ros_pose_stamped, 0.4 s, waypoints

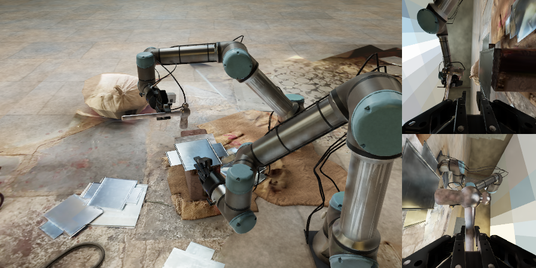R 587 2 332, -41 91 0, -13 -6 99, 22. L 468 169 224, 45 -89 0, 0 0 -100, 25. Camera 449 1071 908, 1 -85 -53, -100 -1 0
right_pose: {position: {x: 0.5872, y: 0.0024, z: 0.3317}, orientation: {x: 0.197, y: -0.679, z: -0.700, w: 0.101}}
right_gripper: {position: 0.0223}
left_pose: {position: {x: 0.4681, y: 0.1692, z: 0.2239}, orientation: {x: -0.163, y: 0.687, z: -0.690, w: 0.161}}
left_gripper: {position: 0.0255}

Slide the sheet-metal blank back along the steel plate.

right_pose: {position: {x: 0.5877, y: 0.0029, z: 0.3310}, orientation: {x: 0.197, y: -0.678, z: -0.701, w: 0.102}}
right_gripper: {position: 0.0004}
left_pose: {position: {x: 0.3761, y: 0.1035, z: 0.2512}, orientation: {x: -0.374, y: 0.600, z: -0.600, w: 0.375}}
left_gripper: {position: 0.0250}
